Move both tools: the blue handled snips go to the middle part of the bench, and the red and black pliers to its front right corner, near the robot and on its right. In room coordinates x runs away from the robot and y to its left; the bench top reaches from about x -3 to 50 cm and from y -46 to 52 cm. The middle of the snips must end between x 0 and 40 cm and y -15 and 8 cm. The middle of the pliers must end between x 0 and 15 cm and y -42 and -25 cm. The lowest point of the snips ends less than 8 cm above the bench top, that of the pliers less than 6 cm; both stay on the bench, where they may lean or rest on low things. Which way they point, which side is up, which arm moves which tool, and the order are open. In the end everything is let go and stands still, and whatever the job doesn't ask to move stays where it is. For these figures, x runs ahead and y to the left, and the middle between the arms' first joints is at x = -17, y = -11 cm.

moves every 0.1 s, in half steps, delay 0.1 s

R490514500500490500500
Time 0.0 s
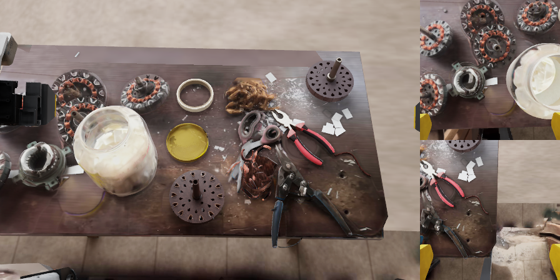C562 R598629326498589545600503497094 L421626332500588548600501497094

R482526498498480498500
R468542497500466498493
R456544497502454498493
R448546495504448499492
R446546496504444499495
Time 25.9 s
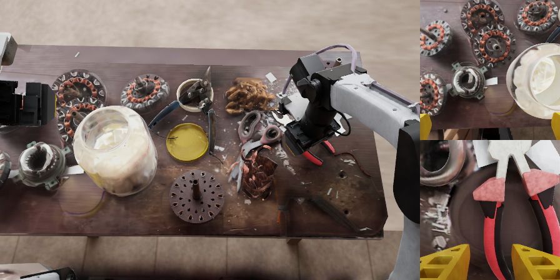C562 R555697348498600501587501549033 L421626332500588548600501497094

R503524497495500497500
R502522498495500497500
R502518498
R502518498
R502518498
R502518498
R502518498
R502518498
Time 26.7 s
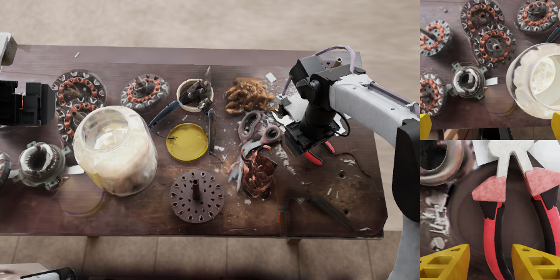C562 R556698348499600500587501549033 L421626332500588548600501497094

R502514500
R502508502
hold
R501498504
R501498504
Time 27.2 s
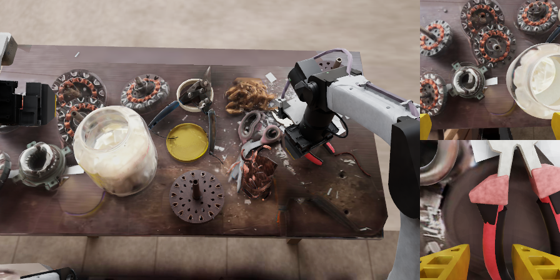C562 R556700347500600497587502549033 L421626332500588548600501497094

R501498504502500498467
R501498504502500498467
R499498504502500500487
R499498504502500500486
R499498504502500500486
R499478506
R496458507
R496426511
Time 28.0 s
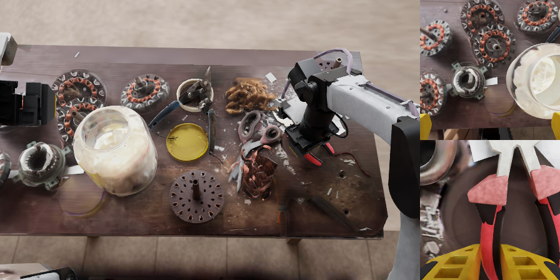C562 R556699347501600496587501549015 L421626332500588548600501497094

R493398521508500502490
R492396517513500505490
R496404509515500505490
R497424505515500505490
R493436513517500506490
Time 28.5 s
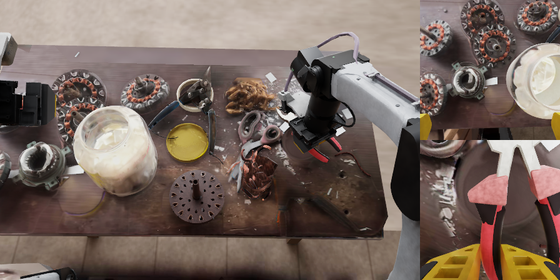C562 R557690345502600491587502549015 L421626332500588548600501497094

R492446517517500506490
R492450517515500505490
R492452517515500505490
R492452517515500505490
R492452517515500505490
R492452517515500505490
R492452517515500505490
R493456515513500505490
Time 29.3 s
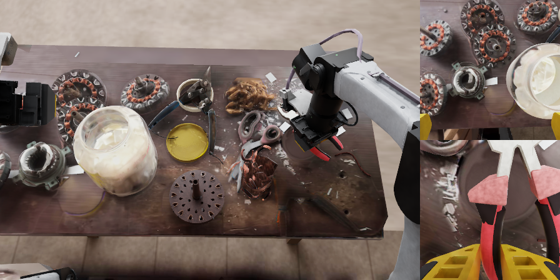C562 R557687345502600494587502549015 L421626332500588548600501497094

R496470509510500502490
R498490502
hold
R499502496
R499502496
R499502496
R498504498
R498504498
R499504496
R501504496
R501504496
R499504496
R499504496
R499504496
R499502496
R506506471
R516508446498498500490
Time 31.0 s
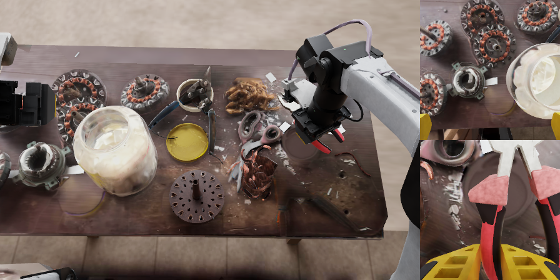C562 R556682347500600499587501549015 L421626332500588548600501497094

R524512419
R525514413
R525516413498496500490
R525520413
R525522413496494499490
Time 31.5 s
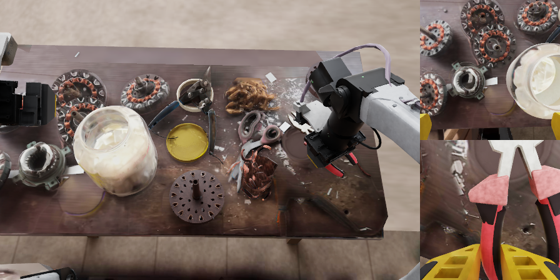C562 R562682330499600500587500549015 L421626332500588548600501497094

R525524413496494499490
R523532415496494499490
R522540419496494499490
R516540436494496499490
R507552459494496499490
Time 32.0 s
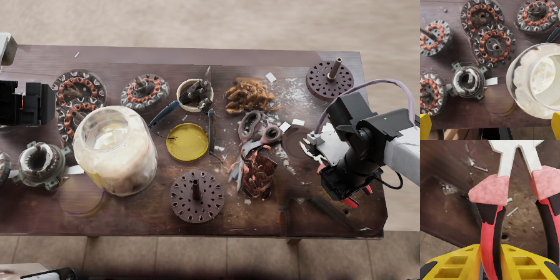C562 R567684315499600501586500550015 L421626332500588548600501497094

R501558478494496499490
R500560480493496496490
R503554478491496496490
R502552480489496496490
R502550480489498496490
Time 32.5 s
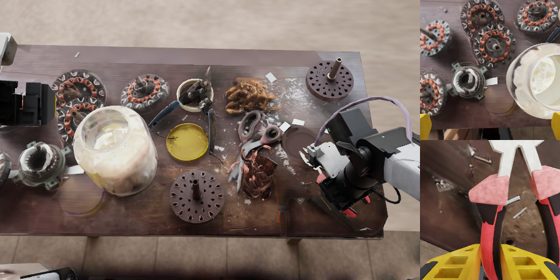C562 R567690314498600503586500551015 L421626332500588548600501497094

R504550480489498496490
R505546478489498496490
R505546478489496496490
R504546480489498496490
R504546480489498496490
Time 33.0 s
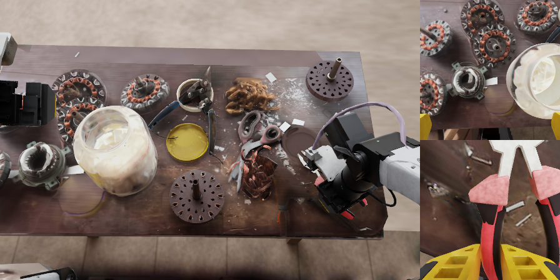C562 R567694314498600504586500551015 L421626332500588548600501497094

R505540478489498496490
R505534477489498496490
R505530478489498496490
R504530480489498496490
R504530480489498496490
R504530480489498496490
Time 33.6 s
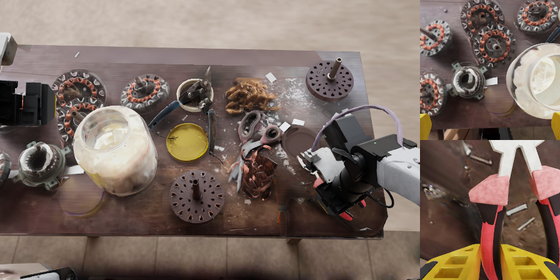C562 R567696313498600503586500551015 L421626332500588548600501497094

R504528480491498496490
R504528480491498496490
R504522482491498496490
R501518488493498496490
R501518488494498499490
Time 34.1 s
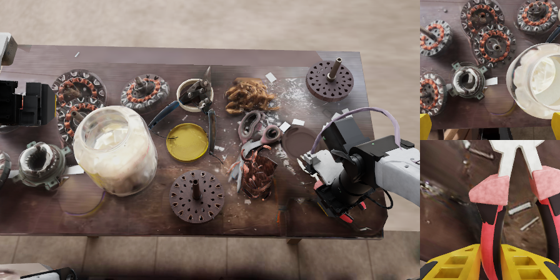C562 R567697312499600501586500551015 L421626332500588548600501497094

R500516490494498499490
R503516488494498499490
R503516488494498499490
R503516488494498499490
R503516488494498499490
R503516488494498499490
R501514488494498499490
R500508492
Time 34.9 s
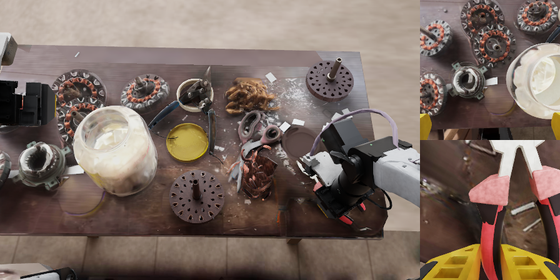C562 R568699311500600499586501552015 L421626332500588548600501497094

R498504498
hold
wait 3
R498502500500500500516
R498500500500500500516
R498500498500500500513
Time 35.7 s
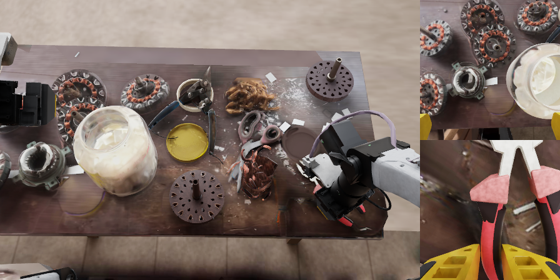C562 R568699311500600499585501552022 L421626332500588548600501497094

hold
hold
hold
R500478498
R500458498
R499420504
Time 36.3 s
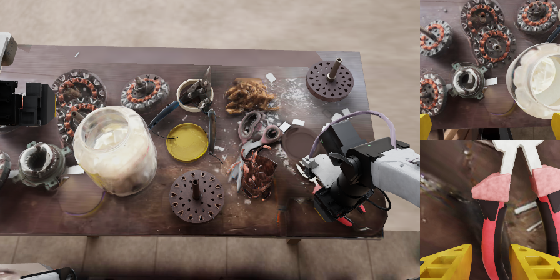C562 R568699310501600497585501552029 L421626332500588548600501497094

R492390519509500504500
R491376525511500504500
R491378521511500504500
R492398517509500504500
R493416515509500504500
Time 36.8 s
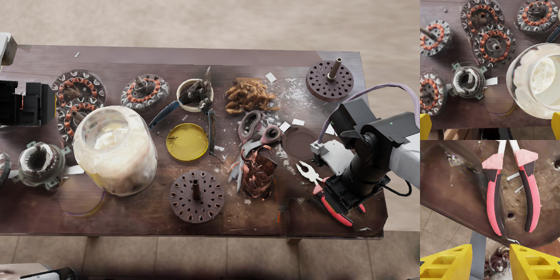C562 R568679310501600495585501552029 L421626332500588548600501497094

R496446511508502502500
R496468507506502501500
R497480503
R499482504
R499482506
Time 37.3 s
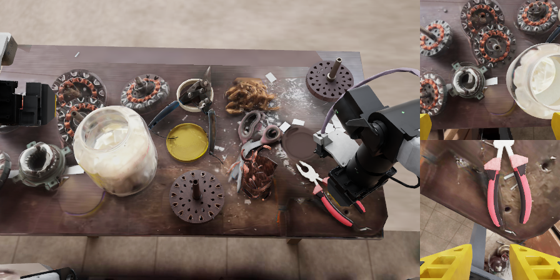C562 R567673311501600497585501553029 L421626332500588548600501497094

R499482506
R499482506
R499482506
R499482506
R499486504
R500488502
R500488502
R500488502
R500488502
R500488502
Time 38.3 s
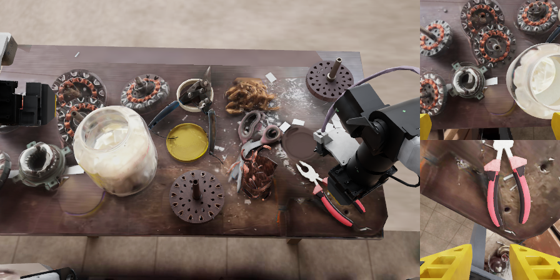C562 R567672312501600497585501553029 L421626332500588548600501497094

R501490504
R502494502
hold
hold
hold
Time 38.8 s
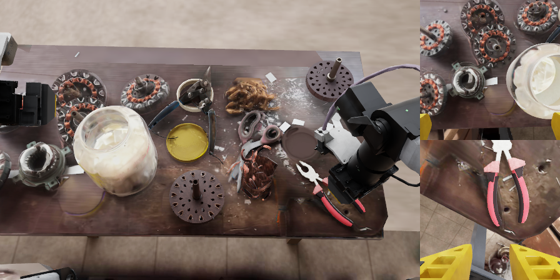C562 R567671312500600498585501552029 L421626332500588548600501497094

hold
hold
hold
hold
hold
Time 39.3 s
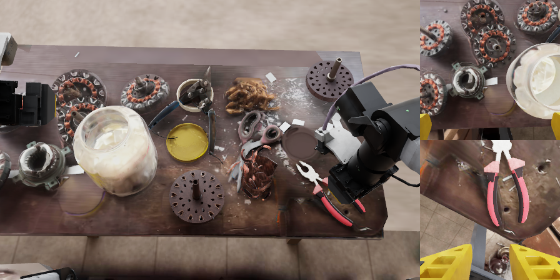C562 R567671312500600499585501552029 L421626332500588548600501497094

hold
hold
hold
hold
hold
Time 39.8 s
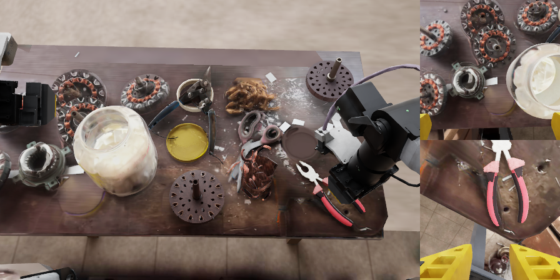C562 R567671312500600499585500552029 L421626332500588548600501497094

done
